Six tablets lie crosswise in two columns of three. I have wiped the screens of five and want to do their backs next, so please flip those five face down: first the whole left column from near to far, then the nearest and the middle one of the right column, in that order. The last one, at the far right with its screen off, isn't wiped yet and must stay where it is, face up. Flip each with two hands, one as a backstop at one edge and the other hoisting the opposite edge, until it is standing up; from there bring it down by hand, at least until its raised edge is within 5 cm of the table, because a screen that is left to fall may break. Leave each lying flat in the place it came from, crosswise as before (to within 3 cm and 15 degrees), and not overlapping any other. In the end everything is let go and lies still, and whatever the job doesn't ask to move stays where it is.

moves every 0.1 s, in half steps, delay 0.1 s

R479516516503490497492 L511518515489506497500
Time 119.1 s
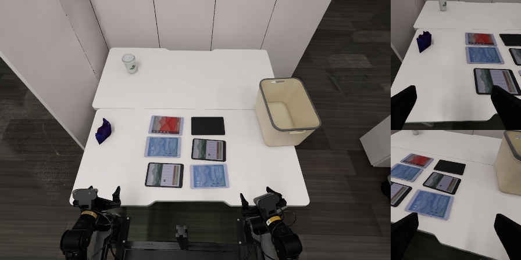C557 R560709316480550584597499523100 L415711319501552585600499500100

R459534529507482496492 L520534528475512493500
R460532531507482496495 L520534528475512493500
R455532533506472497492 L525534534476512492500
R450532537504462502493 L529536538478510491500
R440540544501460499485 L535542544475512490500
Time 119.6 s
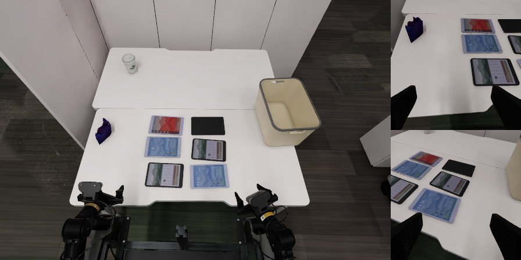C557 R553715320470549582593497536087 L417718322506564576600497494100

R438544548500464494488 L536544545476514492500
R451538545502474493494 L531538540480512493500
R447538543500478494485 L529540541483508494495
R444540543500482497486 L532542544482508495495
R443544547497486497493 L533544545482506495500
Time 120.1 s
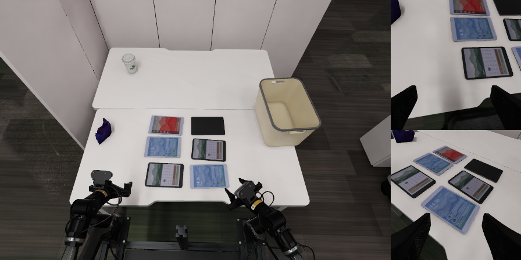C557 R541725329453552572582496556064 L424727330516576563599490487097

R441544548500488497485 L529546547483504499500
R440544547500488497485 L529548547483504499500
R440542547502488496492 L529548547483504499500
R440542547502488496484 L530546548484504501500
R438544548503488494485 L535546547484504501500
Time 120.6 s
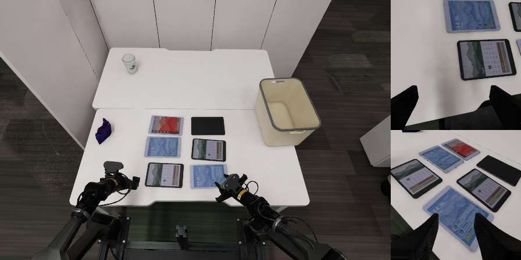C557 R530735338449556565577495564042 L429737338517585551598488485096

R437544547503486494492 L536542548486502499500
R436540548506484495486 L534538553487500498494
R431536549510480496486 L536538554487500498494
R431536549510478496493 L536538554489500499500
R430536548510476496490 L537542553486502502500
